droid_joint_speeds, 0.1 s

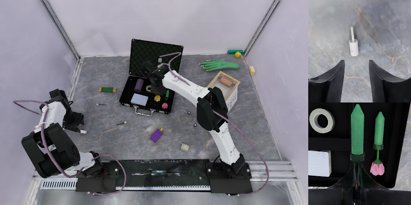R joints 44 131 118 -58 24 53, 391 13 92, 49 -9 -87, -23 -97 -3, 4. L joints 29 80 50 -51 -12 -48, 201 424 62, 4 25 -97, 98 -22 -2, 37. Camera -112 15 859, 49 3 -87, 1 -100 -3

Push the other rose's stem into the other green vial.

[-0.02, 0.01, 0.01, -0.01, -0.06, -0.03, 1.00, 0.00, 0.00, 0.00, 0.00, 0.00, 0.00, 0.60]
